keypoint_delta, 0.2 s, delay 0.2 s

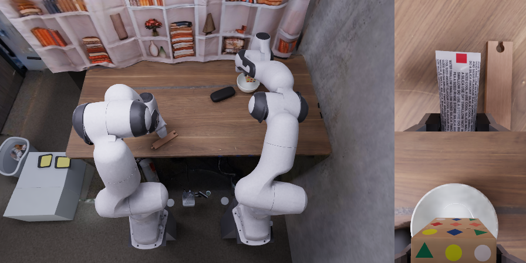R 326 1109 957, 0 100 1, 100 0 2, 56. L -225 1165 627, 1 100 0, 62 -1 -79, 30. Camera 1239, 0 89 46, 100 -1 0

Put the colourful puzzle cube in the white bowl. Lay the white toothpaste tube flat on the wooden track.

R497507508503501497494501498 L497499504497500503504500497
